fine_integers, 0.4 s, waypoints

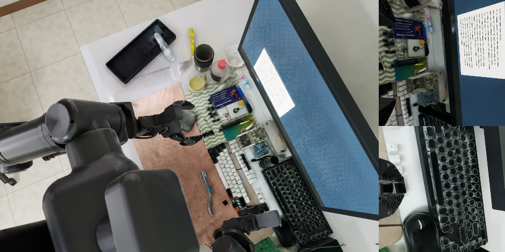R 382 -182 36, 61 -9 -79, -15 -99 0, 16. L 270 222 211, 80 -13 -58, -15 -99 2, 105. Camera 144 23 1199, 8 20 -98, 92 -40 0
38244,-18218,3638,29177,-2283,10030,1607,26951,22247,21082,27145,-1931,13977,10520

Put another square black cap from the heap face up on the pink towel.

28572,-15159,5086,28044,-5386,9639,0,26951,22247,21082,27145,-1931,13978,10520
